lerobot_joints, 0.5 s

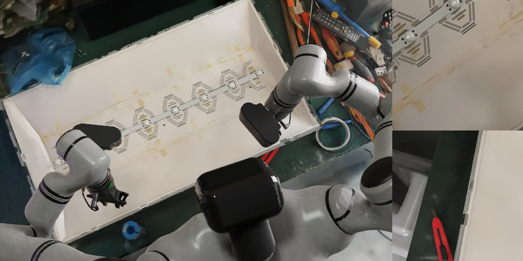R joints 33 96 -105 -110 -118 -107 126, 234 -148 109, -6 20 -98, 95 30 0, 23. L joints -31 -90 106 117 115 121 -215, 186 237 122, -15 6 -99, -50 -87 3, 23. Camera 15 89 1260, 23 -8 -97, -33 -94 0
{"right_j1.pos": 32.8, "right_j2.pos": 95.6, "right_j3.pos": -105.4, "right_j4.pos": -110.0, "right_j5.pos": -117.6, "right_j6.pos": -107.1, "right_j7.pos": 125.8, "right_grip.pos": 35, "left_j1.pos": -31.0, "left_j2.pos": -90.2, "left_j3.pos": 106.3, "left_j4.pos": 117.3, "left_j5.pos": 114.9, "left_j6.pos": 120.7, "left_j7.pos": -214.8, "left_grip.pos": 35}

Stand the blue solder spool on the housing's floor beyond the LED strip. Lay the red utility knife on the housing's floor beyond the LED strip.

{"right_j1.pos": 22.6, "right_j2.pos": 92.1, "right_j3.pos": -107.4, "right_j4.pos": -120.9, "right_j5.pos": -114.2, "right_j6.pos": -104.7, "right_j7.pos": 124.4, "right_grip.pos": 35, "left_j1.pos": -28.6, "left_j2.pos": -88.8, "left_j3.pos": 109.5, "left_j4.pos": 125.3, "left_j5.pos": 109.8, "left_j6.pos": 120.2, "left_j7.pos": -234.9, "left_grip.pos": 35}
